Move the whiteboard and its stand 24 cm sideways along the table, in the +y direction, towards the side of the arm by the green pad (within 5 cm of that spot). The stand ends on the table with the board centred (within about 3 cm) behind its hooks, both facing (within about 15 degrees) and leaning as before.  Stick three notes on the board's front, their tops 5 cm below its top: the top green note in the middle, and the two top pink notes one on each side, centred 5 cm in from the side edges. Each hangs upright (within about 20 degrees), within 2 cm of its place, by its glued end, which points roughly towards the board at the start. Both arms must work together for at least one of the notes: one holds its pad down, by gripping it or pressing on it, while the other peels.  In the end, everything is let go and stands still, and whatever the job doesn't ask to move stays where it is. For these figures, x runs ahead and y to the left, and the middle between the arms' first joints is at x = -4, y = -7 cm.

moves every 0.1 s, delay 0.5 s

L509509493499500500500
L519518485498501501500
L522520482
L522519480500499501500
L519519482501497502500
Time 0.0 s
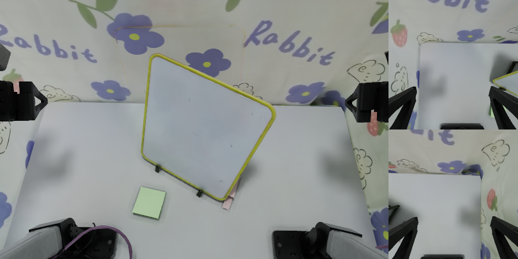C568 R591608310500586552600498502090 L414606309499587549600501501090

L517519484500497502500
L517520484500497502500
L517521484501497502500
L516520484501497501500
L516520484502496501500
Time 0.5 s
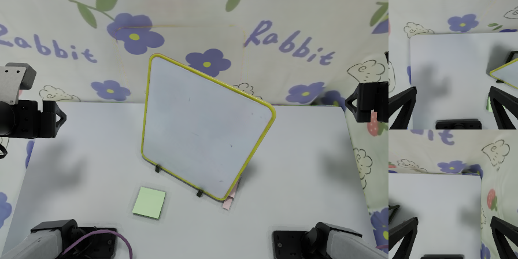C568 R591608310500586552600498502090 L423614303501589546600501496090

L518520484502496501500
L517520485502496501500
L516520484502496501500
L516522484502495501500
L514520485502496500500
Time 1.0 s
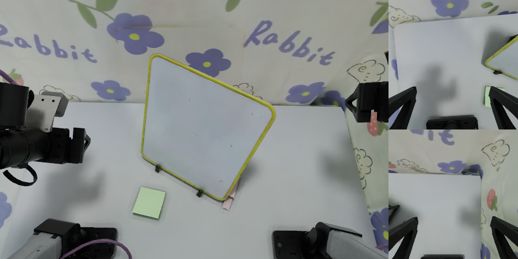C568 R591608310500586552600498502090 L433625294500590544600503492090

L514521484502495500500
L515522484502495499500
L514521485502496500500
L514522485502495499500
L515523485503495499500
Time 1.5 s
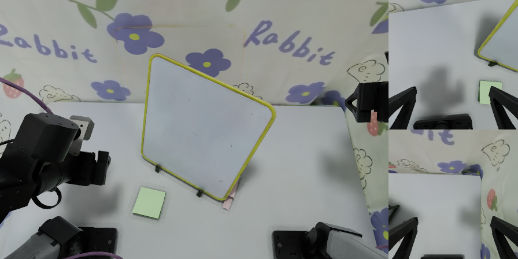C568 R591608310500586552600498502090 L442634286501590543599505487090

L514521486503496499500
L515522486503496499500
L516523486503495499500
L515522487503496499500
L515523486503496499500
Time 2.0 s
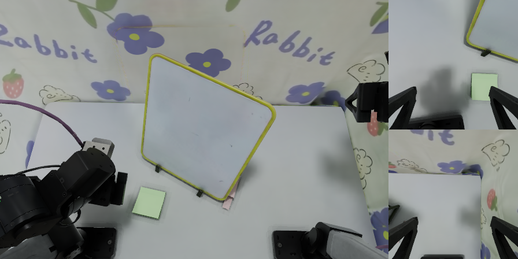C568 R591608310500586552600498502090 L450644278503590543599504483090

L516521487504496498500
L515520486504497498500
L509513493504495498500
L506510496504495498500
L505508497505496498500
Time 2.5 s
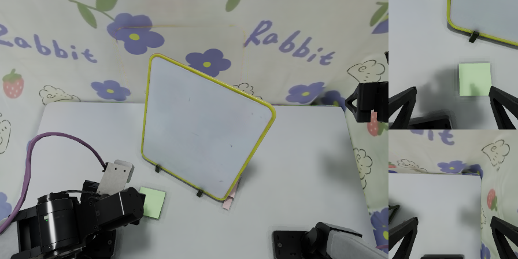C568 R591608310500586552600498502090 L458654270506590542598504479090

L504510495504498499500
L502510495504498500500
L500507498504497500500
L499506499504497501500
L498505500504498501500
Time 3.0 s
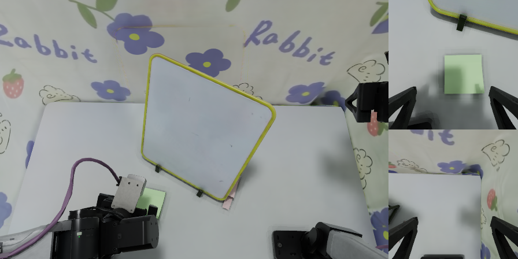C568 R591608310500586552600498502090 L465662264508590543598502478090

L498505500504498501500
L498506499504499502500
L497504501503499502500
L495502503503498502500
L493500504503498502500
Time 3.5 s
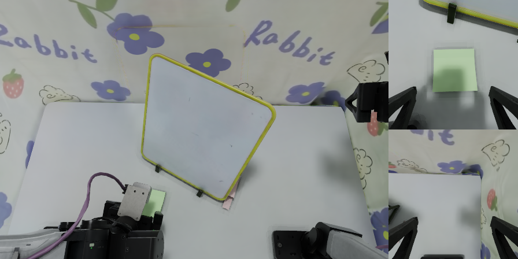C568 R591608310500586552600498502090 L468666260510589544598500478090

L492500504503498503500
L492500505503499503500
L492500505503499503500
L492500504503499503500
L494500503502499503500
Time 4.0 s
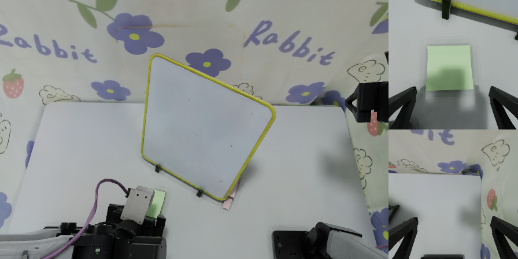C568 R591608310500586552600498502090 L469667259512589545598498478090

L496500502
L497500501
hold
hold
hold
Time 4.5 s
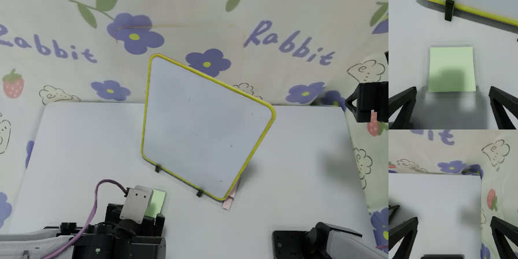C568 R591608310500586552600498502090 L468667260510588547598500479090

hold
hold
R491510500503493502495 L503506499
R482520501505487505495 L505512498
R473526500508480507495 L505517498
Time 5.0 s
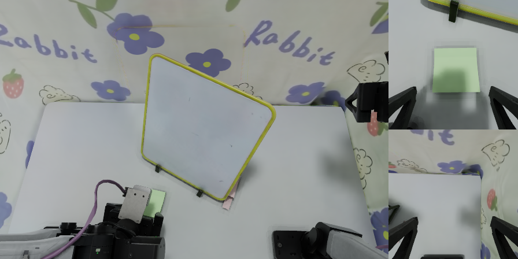C568 R591608310500586552600498502090 L467667260508588547598502479090

R469522503512477508495 L505518498
R467518507515475508495 L506517499500500496500
R467517508516475508495 L507516499500500496500
R466517509517475509495 L508510499500500496500
R466517508517474509495 L508505499500500496500
R465515508518474509495 L508501499500500496495
R465514508518474509495 L505500499500500497495
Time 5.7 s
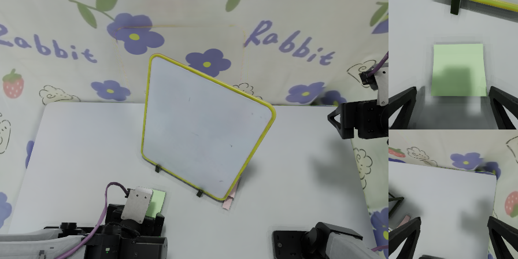C568 R584620308487585552598505517082 L467672260505588547598505480090

R465514507519474510495 L504500499500500498495
R464514506519474510495 L503501499500500498495
R463514504519473510495 L502501500500500499495
R463514503519473510495 L501501500500500499495
R464514502519474511495 L500500500500500500495
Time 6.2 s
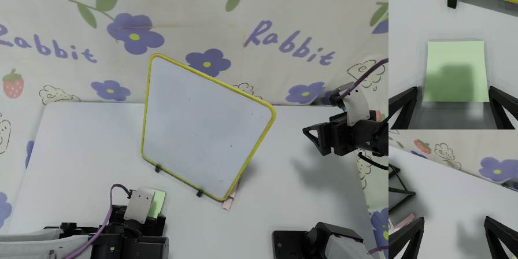C568 R573633307462575554588512546072 L468675260507588547598503480085

R464517501519474511495 L500500500500500500495
R464516500519474511495 L500500500500500500495
R464515499520474511495 L500500500500500500495
R465514499520474511495 L500495502500500500495
R466514497521475511495 L500491503500500500495
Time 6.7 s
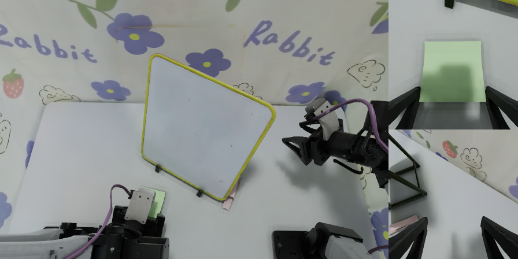C568 R561645306439561551571513570064 L468676259508588547598501480077

R466513497521475511495 L501485504500500500495
R466513495521475511495 L502480505500501500509
R466514494522475511495 L503475507
R467515492522475511495 L503473507
R477506494518482509495 L508468512506504498500
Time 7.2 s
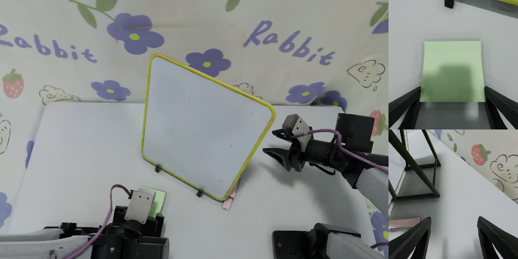C568 R551656304422549540550509586056 L468675259508588547598501480075

R486495497514489508495 L513464518512507495500
R493488499511493506495 L511471516512507495500
R494490496506495505495 L514468520515507494500
R495493494502495504495 L518465523517507493500
R495494494501496504495 L517469520514506493500
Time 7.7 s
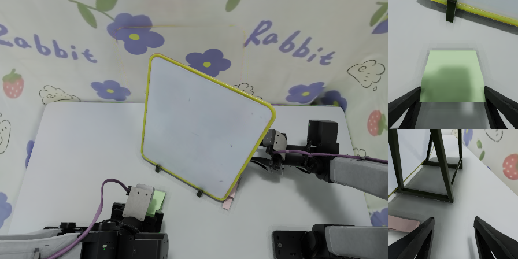C568 R539668301409535521522498598047 L470668262510587548598500480075

R496496494500497503500 L522464523516506491500
R497497496499498502500 L526461525518506490500
R499499497 L524465522516505491500
L526462524518505490500
L528459526520506489500
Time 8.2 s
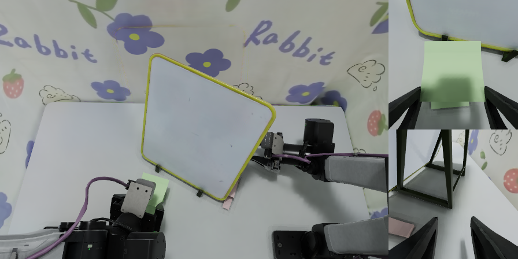C568 R538666302407530521519489598039 L472660267518578559596499472075

L525463523517505490500
L525462524518505490500
L525462525520505491500
L521466522517504492500
L523461522518504491500
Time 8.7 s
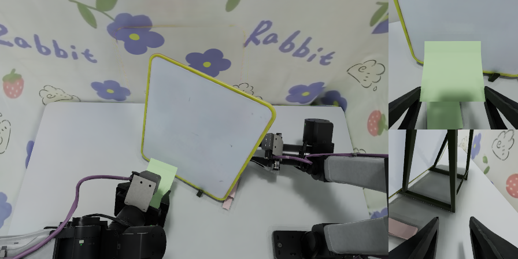C568 R537665301406528519517489598037 L478651274528565571594497466075

L525456523520505490500
L520464519517504492500
L521461519518504491500
L523457519518504491500
L520462516515503491500
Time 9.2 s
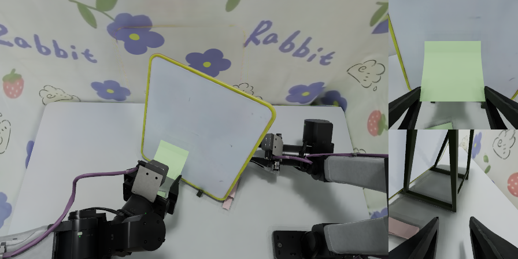C568 R537665301406528519517490598037 L486640283537545581592497460075

L519462515515504491500
L518463514514504491500
L517464514514504491500
L516468510512505492500
L515473509510505492500
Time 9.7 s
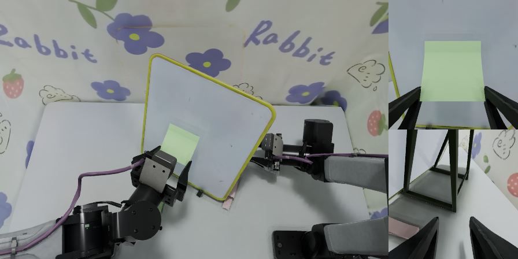C568 R537665301406528519517490598037 L492631290541527587590501457075

L513477509508505493500
L512482509507504494500
L512483508506505494500
L512483507506505493500
L511483507506504493500
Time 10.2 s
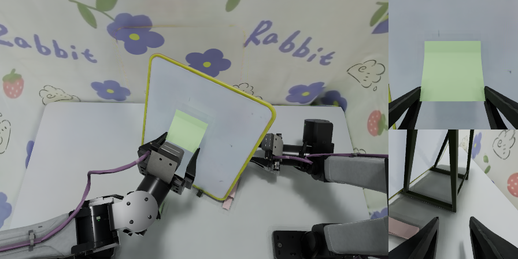C568 R537665301406528519517490598037 L496624294543514589590503456075

L511483506506504494500
L509484504505504494500
L507483502504504494500
L506483501503504494500
L506485501503504495500
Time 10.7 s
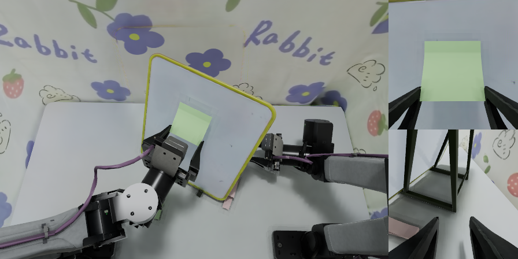C568 R537665301406528519517490598037 L498623298543510590590504456075

L506485501503504495500
L506485501503504495500
L505486500503503496500
L504489500502502497500
L503491500501501498500
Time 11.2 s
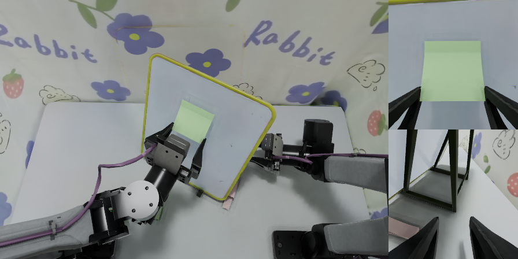C568 R537665301406528519517490598037 L499623299544508589590504456075

L502493500
L500495501
L499497500
hold
hold
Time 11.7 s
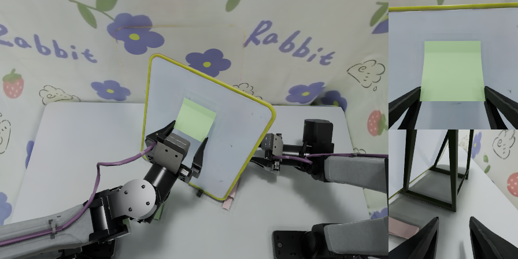C568 R537665301406528519517490598037 L500621299547505588588502453075

hold
hold
hold
hold
hold
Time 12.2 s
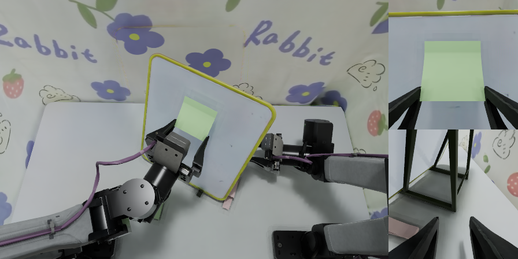C568 R537665301406528519517490598037 L500619299547504588588501453075

hold
hold
hold
hold
L503500505500500499500
L506501509501500498500
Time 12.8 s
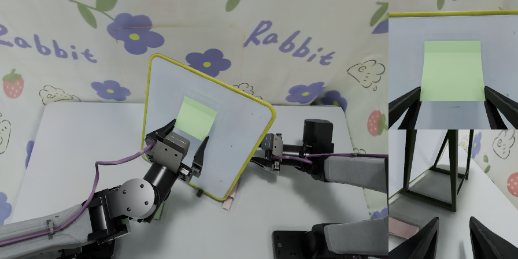C568 R537665301406528519517490598037 L500620299547504588588501453075

L508503512
L509506513
L508505511
L508502510
L506501507
L505501504
L504500502
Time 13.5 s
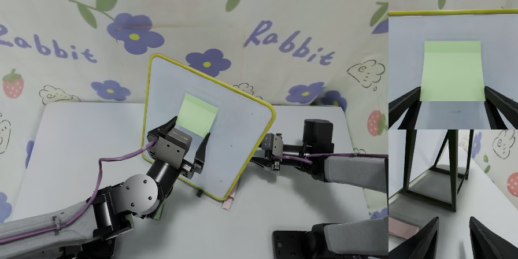C568 R537665301406528519517490598037 L501621302546505589589501454075

L503500502
L503500502
L503500502
L503500502500501499514
L502500501500500499513
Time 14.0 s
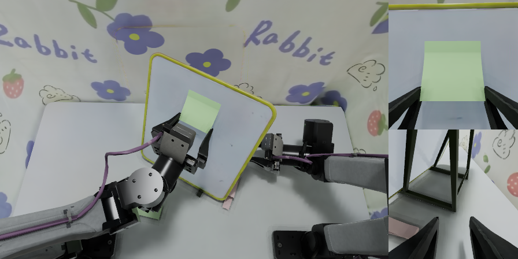C568 R537665301406528519517490598037 L502621304546504589589501454075

L497496493500500499507
L491493485
L489488485
L487486487
L489489501499497504500
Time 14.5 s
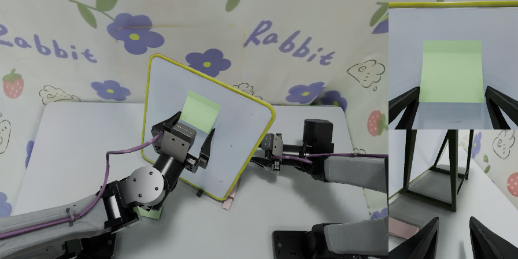C568 R537665301406528519517490598037 L503621304547503588588500453087

L494489511498496506500
L494488518498496506500
L491488522499495506500
L490496521498497507500
L492499519498498506500
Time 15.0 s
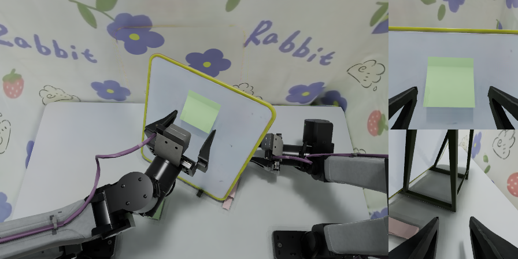C568 R537665301406528519517490598037 L501614301548499588588497452087

L497504515498499506500
L501508512498500505500
L505513510498501505500
L506515510498501504500
L504510506499501503500
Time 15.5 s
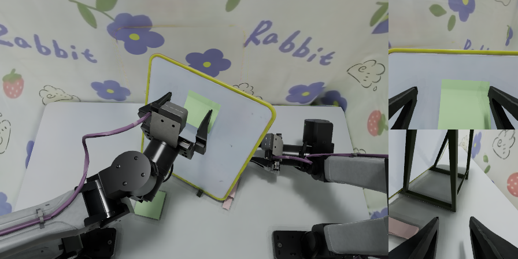C568 R537665301406528519517490598037 L499607309542500591591498458087

L502505503
L501505500
L501505500
L495499490
L489494480
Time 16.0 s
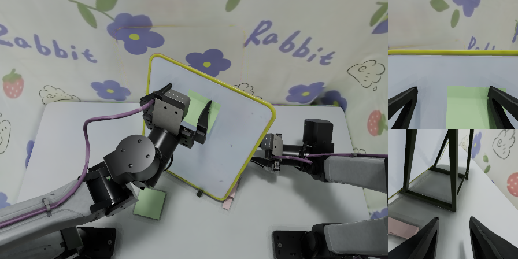C568 R537665301406528519517490598037 L500608315542502591591500458087

L484489472
L479487467
L484512467493498506495
L491537469486498510495
L495549475484497512495
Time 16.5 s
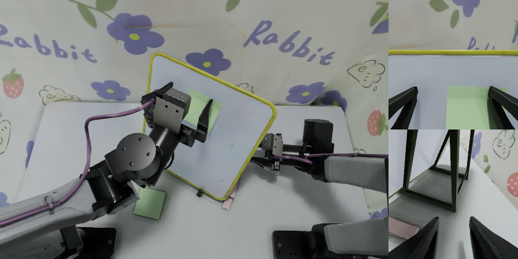C568 R537665301406528519517490598037 L500608314543502590590501457087

L494555476482497513495
L491553474482496512495
L490545475485496510495
L489542474485495509495
L489540473485494509495
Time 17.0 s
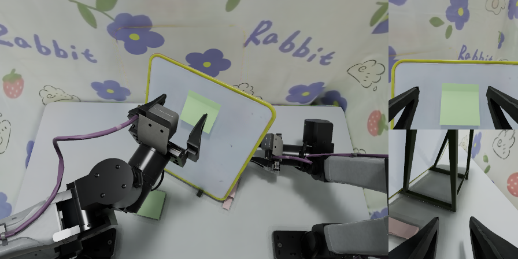C568 R537665301406528519517490598037 L498603301547505588588498453082

L489534476487495508495
L490534475487494508495
L489537474486494509495
L490534476488494509495
L488534475488494509495
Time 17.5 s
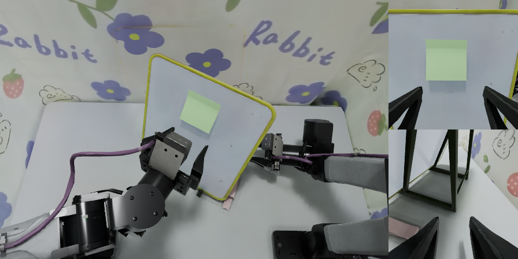C568 R537665301406528519517490598037 L499617291547525585588499452074

L486534474488494509495
L486530477490494508495
L486531476490494509495
L486533474489494510495
L487529475489495509495
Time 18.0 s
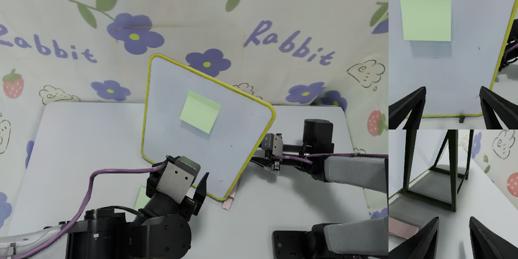C568 R537665301406528519517490598037 L501628280544544578588497452065

L487530473489495509495
L486529475489495509495
L487528475490495510495
L486520484493496508495
L486516487495496508495
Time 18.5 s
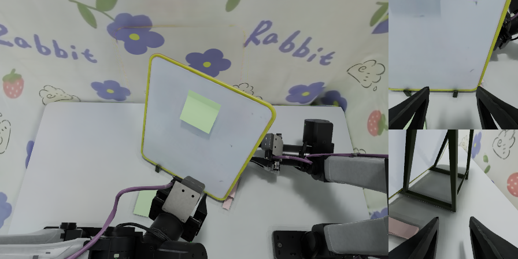C568 R537665301406528519517490598037 L502641268538560570589497454056

L486513489496496507495
L487513488497496508495
L486513490498497508495
L486511492499497507495
L486509494500497507495
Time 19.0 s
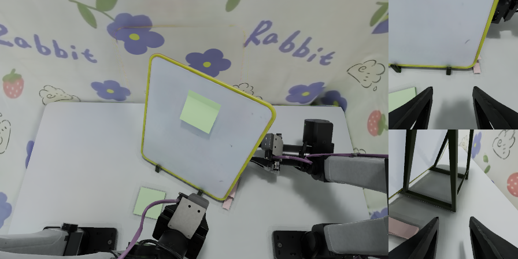C568 R537665301406528519517490598037 L502649260533571563590497456048

L487508495500497507495
L487508496500498507500
L486508496500498507500
L485506498501498506500
L486504499502499506500
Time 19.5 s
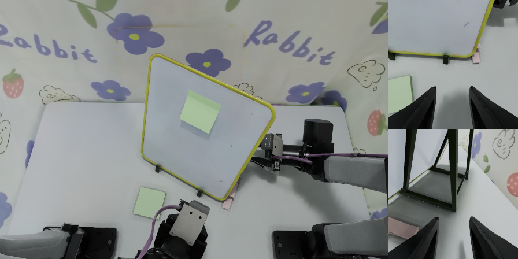C568 R537665301406528519517490598037 L502653255529576558591496459038

L486502501503499506500
L486502502504499506500
L486502503504499506500
L487502503504499506500
L488501504504499505500
